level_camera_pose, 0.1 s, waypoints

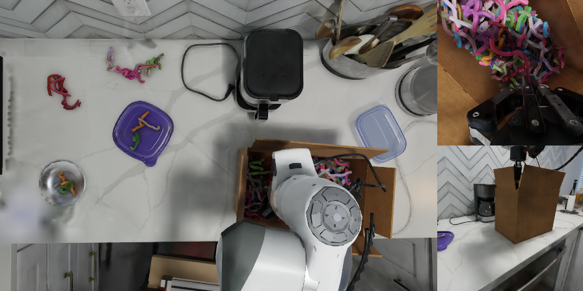R 147 716 -78, 0 100 0, -63 0 -77, 5. Camera 967, 3 100 3, 100 -3 0
R537679230500600500437500423005

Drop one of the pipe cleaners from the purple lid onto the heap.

R536674231500600501436500423045
